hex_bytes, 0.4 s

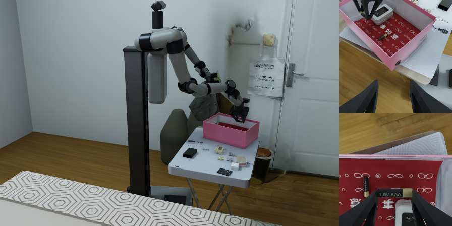R 432 729 1865, 19 93 31, 82 2 -57, 41. L 294 630 2091, 14 62 -77, -98 1 -17, 39. Base. Camera 837, 0 34 94, 100 0 0

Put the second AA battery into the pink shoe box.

6DE7F8A2C80F7CC820A848008008008008008008D0800800800
